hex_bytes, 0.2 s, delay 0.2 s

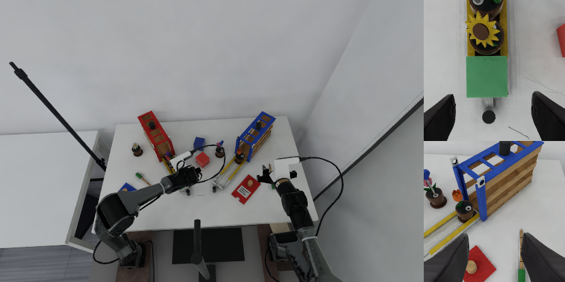R 217 805 412, -10 56 82, 99 0 12, 45. L -140 916 417, -21 91 35, 85 -1 53, 65. Camera 1032, -2 83 56, 100 2 0

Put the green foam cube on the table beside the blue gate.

8008008008008008007F57DD7D38DE7F8806823373
